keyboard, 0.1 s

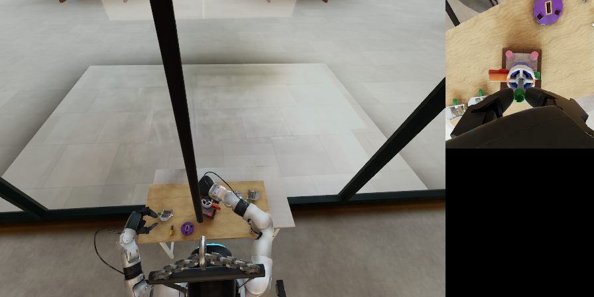R -62 837 439, 3 100 -1, -94 3 33, 14, tips -25 68 123, -25 90 121, -58 39 54. L -280 864 339, 85 46 25, -20 -15 97, 21, tips 13 66 125, 12 89 123, 46 35 50. Camera 1056, 1 75 66, 100 -1 0

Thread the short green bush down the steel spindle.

R> d1 x14 L> z5
